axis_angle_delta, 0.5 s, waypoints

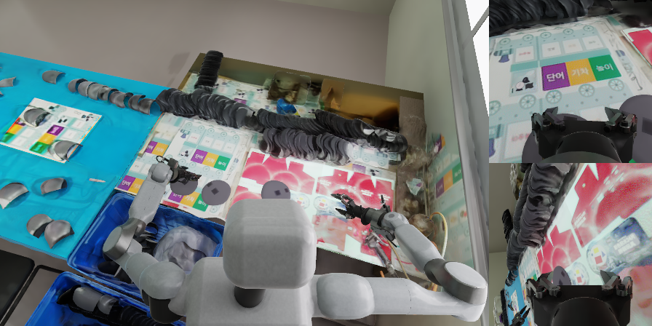R 467 -398 109, 62 54 -57, -44 -37 -82, 89. L 670 295 54, 54 -34 -77, -53 -85 0, 89. Camera -125 -8 1347, 55 2 -84, 1 -100 -2

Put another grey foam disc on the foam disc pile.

right position: 0.0 0.0 0.0; rotation: 0.17 -0.89 0.41 0.1
left position: 3.1 1.8 -3.7; rotation: 0.54 0.78 -0.31 4.1
